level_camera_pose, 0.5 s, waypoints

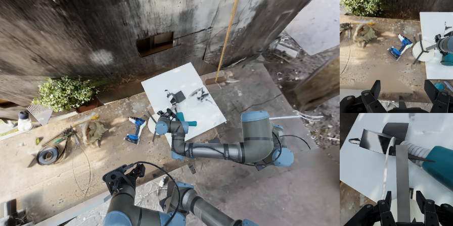R -36 999 283, 8 86 50, 71 30 -63, 53. L -196 669 -72, -19 89 41, 90 -1 44, 88. Camera 1093, -1 96 29, 100 1 0
R491750321508586550571530437053 L451667232481589541590499544088

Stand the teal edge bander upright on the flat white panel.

R492755324508586550571530437053
